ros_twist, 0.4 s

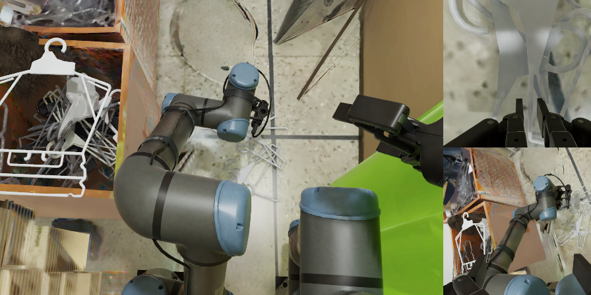R 255 -156 741, 46 48 -75, -22 -75 -62, 88. L 528 25 21, -5 14 -99, -95 30 9, 17. Camera 74 0 1211, 30 3 -95, 5 -100 -2

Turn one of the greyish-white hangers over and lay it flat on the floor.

right_twist: {linear: {x: 0.000, y: 0.000, z: 0.000}, angular: {x: 0.00, y: 0.00, z: 0.00}}
right_gripper: {position: 0.088}
left_twist: {linear: {x: -0.001, y: 0.003, z: 0.027}, angular: {x: 0.00, y: 0.00, z: 0.00}}
left_gripper: {position: 0.000}
